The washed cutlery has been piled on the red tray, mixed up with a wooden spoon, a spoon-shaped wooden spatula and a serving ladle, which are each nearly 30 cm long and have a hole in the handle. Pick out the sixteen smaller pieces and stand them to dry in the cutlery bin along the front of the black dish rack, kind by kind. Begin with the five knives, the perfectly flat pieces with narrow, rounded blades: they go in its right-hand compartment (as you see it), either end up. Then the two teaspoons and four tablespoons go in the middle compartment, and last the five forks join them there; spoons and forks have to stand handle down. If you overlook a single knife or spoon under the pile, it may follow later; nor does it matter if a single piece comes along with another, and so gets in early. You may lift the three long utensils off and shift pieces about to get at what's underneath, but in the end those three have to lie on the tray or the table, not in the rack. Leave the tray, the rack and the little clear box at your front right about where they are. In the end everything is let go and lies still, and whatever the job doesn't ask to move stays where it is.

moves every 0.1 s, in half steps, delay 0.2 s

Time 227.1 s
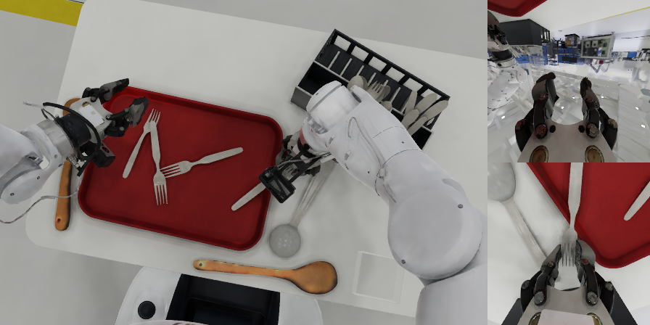C580 R522749288474594478434500575025e556632248 L449704318570538561433503575044e400602277

R499458502
R499438502
R499438504
R499448504e505448509
R499472502e495468506
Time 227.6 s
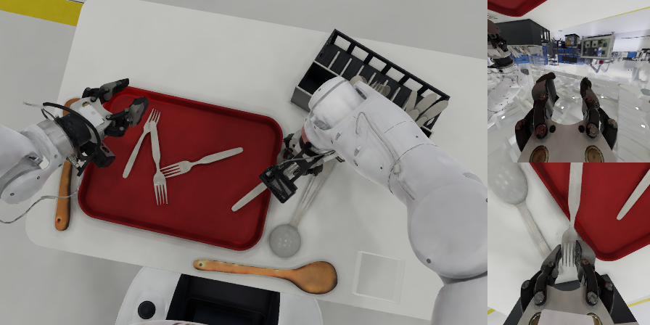C580 R522739287475594478434500575025e559625249 L449704318570538561433503575044e400602277

R505490503
hold
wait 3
R507490509503496497490 L502508491495496504500
R515480516508494491490 L501516481491492505500
R528464532516494485490 L506528463485488504500
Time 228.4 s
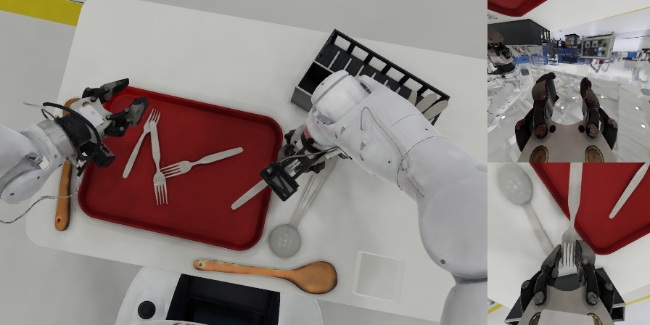C580 R523736288475594478434500575025e560618250 L449705318569539561432503574044e400602277

R538454537522492481490 L506538455479484508500
R527462530517494487490e496446501 L507530460483488505500
R525460530517494487490e490448501 L510528462485488504500
R539456535519490480490 L506536457481484507500
R532460532516492485490 L509530458483488505500
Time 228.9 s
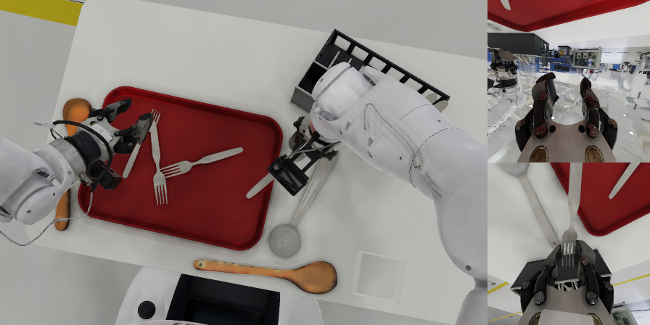C580 R531726296491599493428498570025e561607250 L450713309557553563422509562044e401603277

R530460533518492484490 L509530458485488504500
R537456535522492481490 L506536455481484507500
R532460532516494485490 L509532458483488505500
R532462532516494485490e488460495 L509530460483488505500
R538456537522492481490e486458494 L506536455481484507500
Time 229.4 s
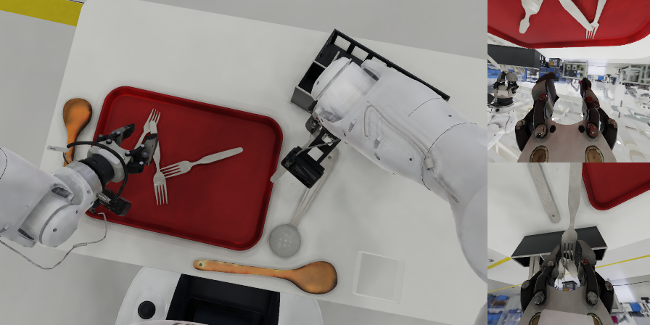C580 R538717304504600508424498565025e560597249 L451720300547563562415513552044e402606278

R532460530518492482490 L509530458485488504500
R532460530516492485490 L508526462483486505500
R535456536520490482490 L506530463479482508500
R530462531518494484490 L511522468485488504500
R529462529518494484490 L509516474485488504500
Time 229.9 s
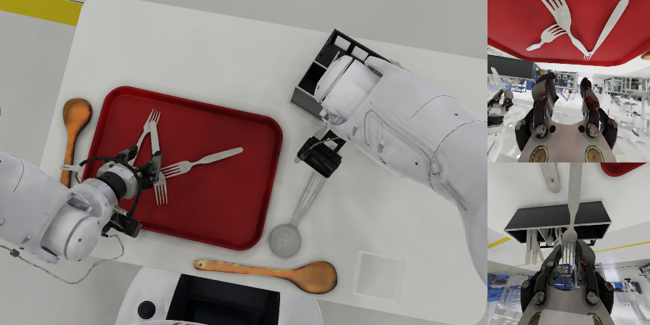C580 R547707313518595526419500559025e559590247 L451728291533575557408514536044e404609278

R535456534520492482490 L502518479479484508500
R532460530516492485490 L508512483485488504500
R530462531516492485490 L507508488487488504500
R535456536519492480490 L503514480481484507500
R530462531516494485490 L506510486485488506500
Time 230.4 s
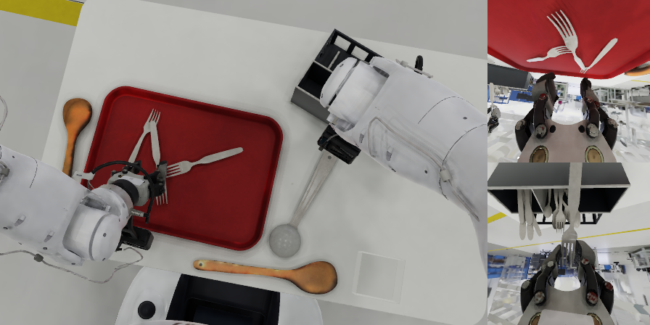C580 R555697320529586541416502554025e558584245 L451732286522584549403513522044e405610278

R530464531518492484490 L507510488483486505500
R537458535523490479490 L502512485477480509500
R529484521518494482490 L505510490477478509500
R512516505510496491490 L509508493477478509500
R497552488 L507508494477480509500
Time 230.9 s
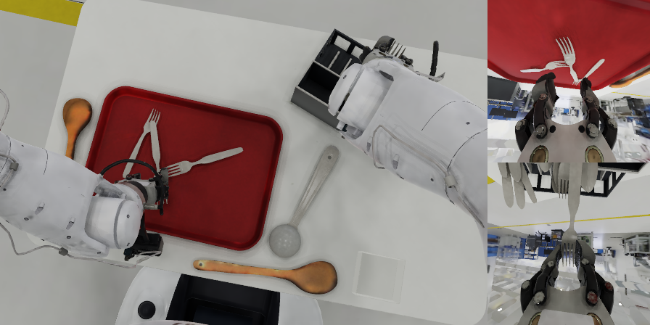C580 R564688329539571559413507549025e558584245 L451736280507595532400507502044e407610279

R490566480 L507506494479480508500
R486570479 L505504496485484506500
R486566481 L506504498488488503500
R489554484 L501504498492494502500
R492544488
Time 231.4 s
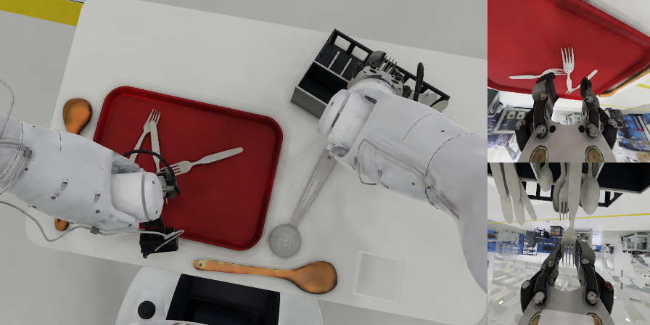C580 R562702326539570560413508548025e557591248 L452737279498598518401501487044e409610279

R496528493
R496520495
R499510498500500500521
R500504500500500500521
R501500502500500500518
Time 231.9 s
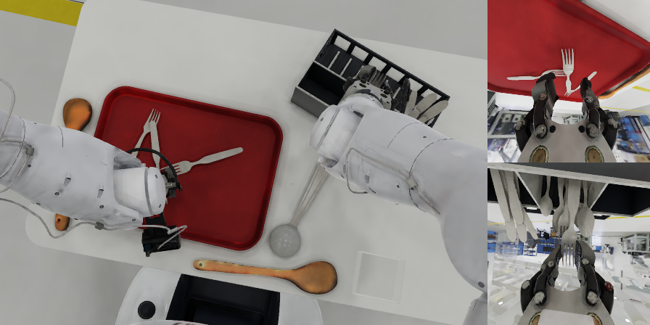C580 R560709323539571559413508548034e556597250 L452737279498599517401500486044e409610279

hold
hold
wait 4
R497494497
R496488493
R489470484
